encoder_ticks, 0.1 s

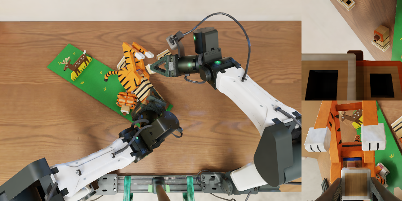R joints 20 102 72 -14 -54 20, 378 12 220, 16 90 -41, 46 -44 -77, 30. L joints -58 84 38 4 -53 93, 296 41 163, 92 5 -40, -35 60 -72, 63. Camera 65 33 784, 33 -1 -95, -1 -100 0
2272,3211,2869,1890,1434,2279,30,1385,2998,2485,2091,1448,3101,63

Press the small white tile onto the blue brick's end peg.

2276,3211,2867,1892,1432,2284,0,1385,2998,2485,2091,1448,3101,23
